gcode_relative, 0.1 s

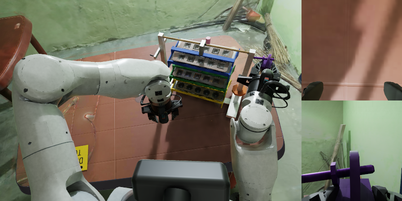R 513 -272 278, 94 -34 -6, -34 -94 0, 32. L 399 75 113, 0 1 -100, -20 98 1, 57. Camera -4 -11 851, 54 17 -82, 9 -99 -14

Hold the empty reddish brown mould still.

T1 G91 G1 X0.6 Y2.0 Z0.0 A0.0 B0.0 C0.0 S0.0
T2 G91 G1 X0.0 Y0.0 Z0.0 A0.0 B0.0 C0.0 S56.2
